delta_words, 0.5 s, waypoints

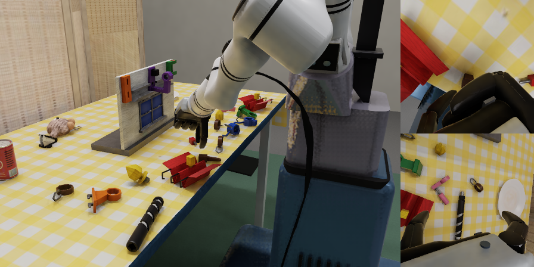R 135 204 1321, -55 82 -13, -81 -50 30, 104, tips -4 40 132, -5 160 141, -14 89 85, -32 88 81, -51 93 79. L 0 342 825, 18 98 5, -21 -1 98, 28, tips 13 70 134, 15 121 140, 20 86 84, 37 87 77, 56 94 73. Camera 391, 0 35 93, 100 0 0

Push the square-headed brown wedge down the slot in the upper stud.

R open 1 L right 11 down 39 tipright 1 open 5t500500500i500500500
